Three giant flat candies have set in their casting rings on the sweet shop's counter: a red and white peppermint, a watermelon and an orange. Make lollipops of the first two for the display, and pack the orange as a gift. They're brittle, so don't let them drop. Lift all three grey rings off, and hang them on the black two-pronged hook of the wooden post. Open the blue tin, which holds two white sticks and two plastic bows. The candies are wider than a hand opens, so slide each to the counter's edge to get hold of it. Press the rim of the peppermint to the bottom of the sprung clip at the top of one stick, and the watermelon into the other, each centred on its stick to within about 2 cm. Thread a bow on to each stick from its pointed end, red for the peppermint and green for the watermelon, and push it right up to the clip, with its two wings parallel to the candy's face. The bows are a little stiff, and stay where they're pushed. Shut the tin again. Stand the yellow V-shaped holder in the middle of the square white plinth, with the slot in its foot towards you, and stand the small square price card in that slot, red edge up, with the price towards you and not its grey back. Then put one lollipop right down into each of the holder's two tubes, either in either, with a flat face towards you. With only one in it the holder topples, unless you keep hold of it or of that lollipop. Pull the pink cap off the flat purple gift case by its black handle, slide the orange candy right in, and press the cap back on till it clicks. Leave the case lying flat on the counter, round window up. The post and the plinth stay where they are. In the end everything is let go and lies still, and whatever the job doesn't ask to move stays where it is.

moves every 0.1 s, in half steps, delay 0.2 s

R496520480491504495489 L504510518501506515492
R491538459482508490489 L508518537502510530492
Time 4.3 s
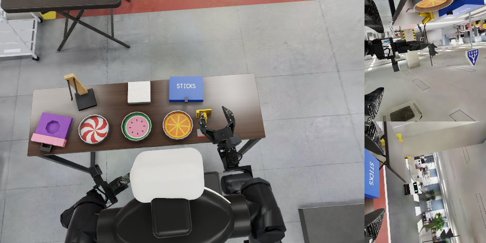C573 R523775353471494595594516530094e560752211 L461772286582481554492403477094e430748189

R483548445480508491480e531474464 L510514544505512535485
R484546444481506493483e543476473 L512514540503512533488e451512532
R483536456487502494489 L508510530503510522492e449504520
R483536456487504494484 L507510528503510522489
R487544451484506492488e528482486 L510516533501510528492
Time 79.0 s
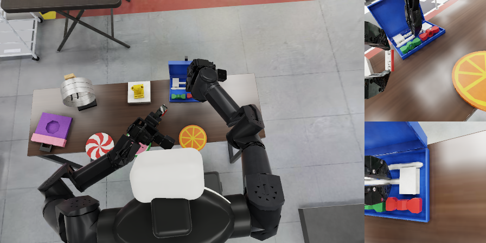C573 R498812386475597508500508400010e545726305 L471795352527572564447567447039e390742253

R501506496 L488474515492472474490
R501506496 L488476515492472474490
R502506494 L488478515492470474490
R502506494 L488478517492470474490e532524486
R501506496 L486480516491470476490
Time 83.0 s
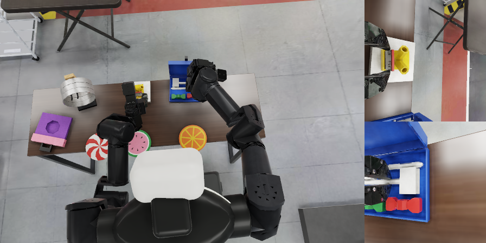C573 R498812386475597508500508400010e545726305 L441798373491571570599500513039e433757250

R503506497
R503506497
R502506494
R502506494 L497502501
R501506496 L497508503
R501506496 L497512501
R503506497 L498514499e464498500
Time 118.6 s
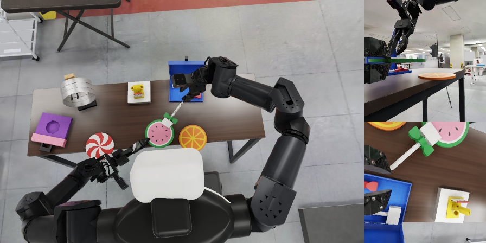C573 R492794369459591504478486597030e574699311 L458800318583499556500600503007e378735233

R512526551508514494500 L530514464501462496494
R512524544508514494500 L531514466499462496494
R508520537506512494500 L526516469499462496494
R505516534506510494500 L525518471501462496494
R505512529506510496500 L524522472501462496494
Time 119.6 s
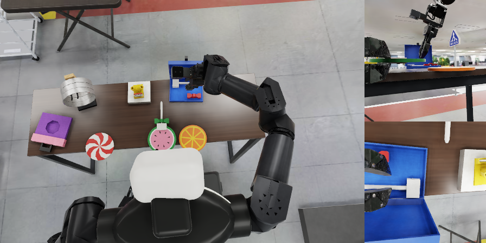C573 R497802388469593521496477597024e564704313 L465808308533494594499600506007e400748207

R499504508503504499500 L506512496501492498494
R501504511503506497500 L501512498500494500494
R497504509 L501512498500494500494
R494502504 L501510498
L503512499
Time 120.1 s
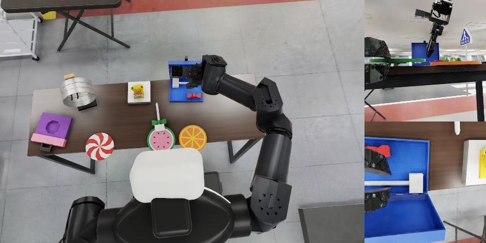C573 R498803390473593524500475597024e562704313 L465812308524494597499600507007e408751206

L502508501
hold
hold
hold
hold
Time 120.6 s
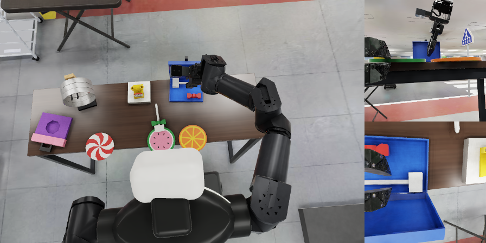C573 R498804391473593524500475597024e561705313 L465813308523494597499600507007e410752206

hold
hold
L500500500500500500524
L500500500500500500524
L500500500500500500520
L500500500500500500509
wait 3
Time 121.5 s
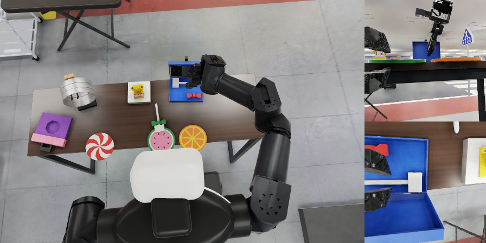C573 R498804391473593524500475597024e561705313 L465813308523494597499600507029e410752206

hold
L495500477
L489502452
L467504444498498499500
L447502450496496499500
L452500467
L449498476497496501500
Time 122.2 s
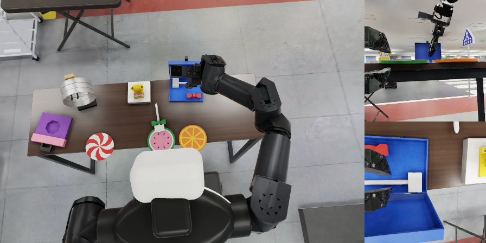C573 R498804391472593524500475597024e561705313 L461813300522494597499600507029e407750202

L436492482498494499500
L440494483
L441494486498494499500
L434492488498494499500
L441494488498496499500
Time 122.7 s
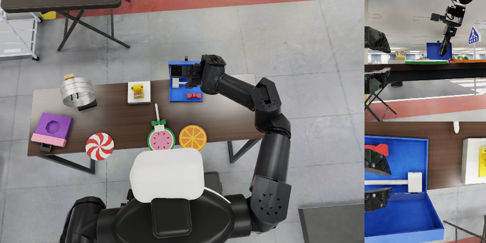C573 R498804391472593524500475597024e561705313 L448813295519495598499600505029e400745199

L438494489499494502505
L434492490498494499505
L440494490
L439492492498496499500
L436492490498494499500
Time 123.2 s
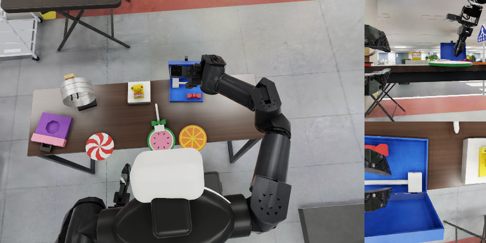C573 R498804391472593524500475597024e561705313 L430811292513497599499600503033e392738197

L439494492
L440494490498494499500
L434494490497494501500e482476492
L442494490497496501500
L448496491497496501500
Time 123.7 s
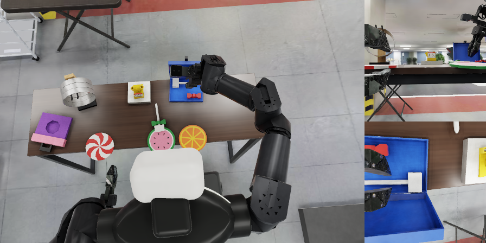C573 R498804391472593524500475597024e561705313 L416810291508498600500600502034e386733197

L457496489498496499500
L463496491498496499500
L468498493
L477498494500496500500
L481500493
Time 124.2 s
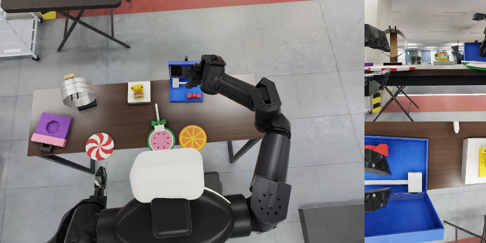C573 R498804391472593524500475597024e561705313 L403808289504499600500600501034e382728196

L485500495
L485500495497498501500
L482500496
L487498495498498499500
L489498496
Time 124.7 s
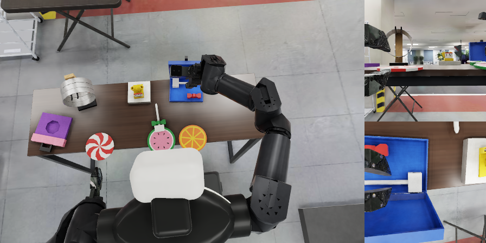C573 R498804391472593524500475597024e561705313 L398808288502499600500600501034e381727196

L495498496
hold
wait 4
R499504502 L501508504
R499508504 L499514508
R499512504 L501518511
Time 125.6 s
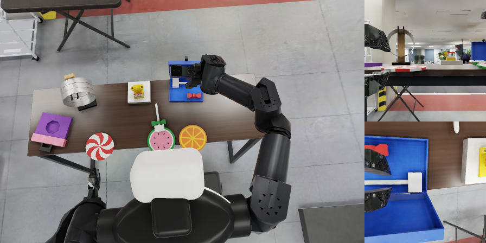C573 R498804391472593524500475597024e561705313 L396808287501500600500600500034e380726197

R501514504 L501520509
R499514504 L501520509
R501514503499500502500 L501518511
R501514503 L503512516
R503514503 L502506518
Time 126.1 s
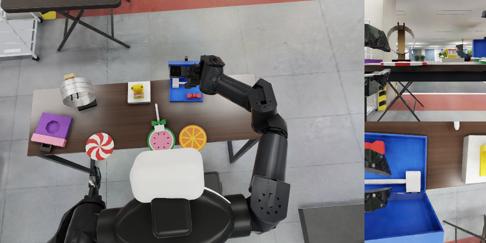C573 R496806392472593524500475597024e558706313 L395812290501500600500600500034e382730198

R499512504 L504504518
R497512503 L504504518
R499508502 L504504514
R499508502 L502502513
R499510504498500499500 L503504516
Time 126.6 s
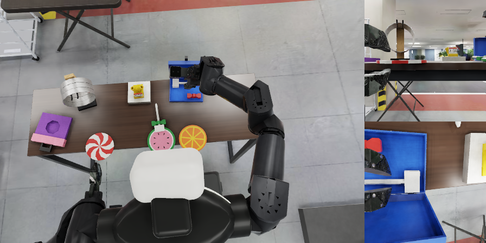C573 R496809392471593524500475597024e556709313 L395813294501500600500600500034e383732200

R499514502 L504502518
R503508503 L504502512
R504508501 L503502510
R501508503 L504504512
R499510502 L504502514
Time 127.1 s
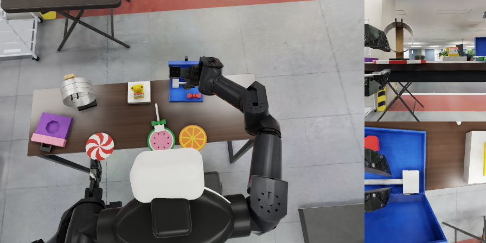C573 R495811393471593523500476597024e553710313 L395813298501500600500600500034e383733201

R502508501 L504502512
R503504499 L504502514
R503504497 L503502510
R503504497500500500476 L503502503500500500466
R503504497500500500476 L504504499500500500466
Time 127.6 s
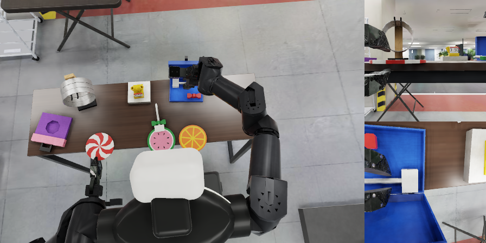C573 R495812393471593524500475597024e552711312 L395813301501500600500600500034e383733202

R504504499498500499482 L504504499500500500475
R504502499498500499491 L502502501500500500493
R504502499500500500490 L502500501500500500494
R504502499500500500490 L502500501500500500494
R504502499 L502500501500500500494
